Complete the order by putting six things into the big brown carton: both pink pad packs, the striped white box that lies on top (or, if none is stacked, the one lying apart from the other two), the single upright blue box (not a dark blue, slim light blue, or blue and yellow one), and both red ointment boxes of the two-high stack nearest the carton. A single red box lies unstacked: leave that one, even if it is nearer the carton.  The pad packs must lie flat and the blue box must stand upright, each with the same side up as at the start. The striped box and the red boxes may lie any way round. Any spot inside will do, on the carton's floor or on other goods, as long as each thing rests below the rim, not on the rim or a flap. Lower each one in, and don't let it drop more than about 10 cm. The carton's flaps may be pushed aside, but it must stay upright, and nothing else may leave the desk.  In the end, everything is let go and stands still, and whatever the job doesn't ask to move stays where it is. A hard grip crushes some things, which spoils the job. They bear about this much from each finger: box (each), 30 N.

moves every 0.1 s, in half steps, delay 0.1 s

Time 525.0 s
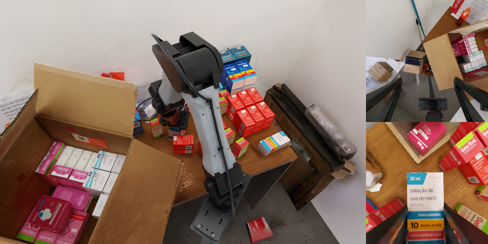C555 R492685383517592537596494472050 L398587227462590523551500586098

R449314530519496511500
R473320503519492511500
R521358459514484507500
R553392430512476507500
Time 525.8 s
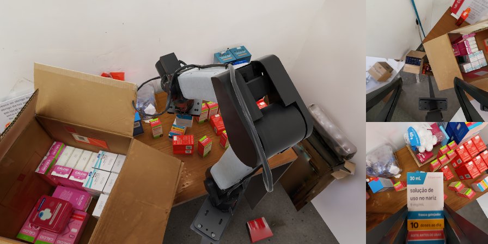C555 R504648364506589546599499488050 L398587227462590523551500586098

R557446384502452501500
R546446380502448501500
R510440380503444503500
R477434383504440506500
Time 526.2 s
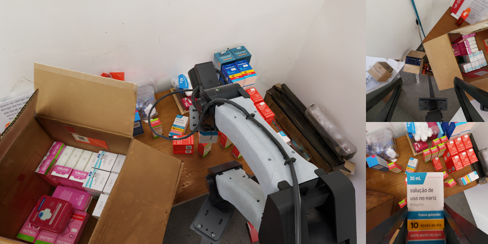C555 R515640346500589546600498504050 L398587227462590523551500586098

R449438413505448508500
R433434446509458512500
R430446464504474508500
R441458470497490501500
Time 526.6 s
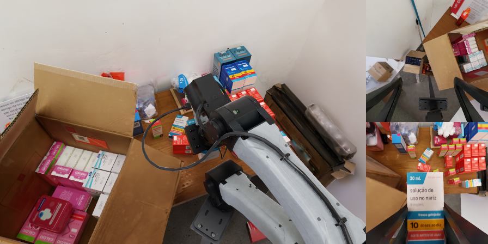C555 R506632329483590541592499540050 L398587227462590523551500586098

R429458478500500500500
R418454481503504503500
R390442479505502510500
R370436478506502513500
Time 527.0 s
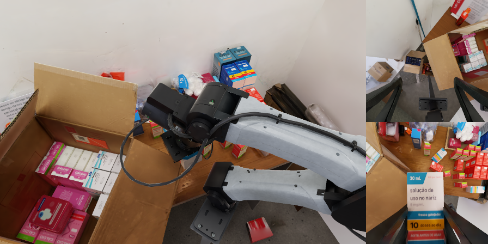C555 R494629323483591537586496550050 L398587227462590523551500586098

R354434475505496515500
R353436470506494513500
R355438466504490512500
R353434466502486511500
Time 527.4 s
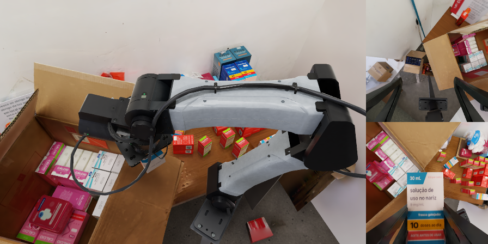C555 R470622318480591536582495557050 L398587227462590523551500586098

R350442461502480511500
R350450456501476509500
R359484444501468509500
R366514434502462507500
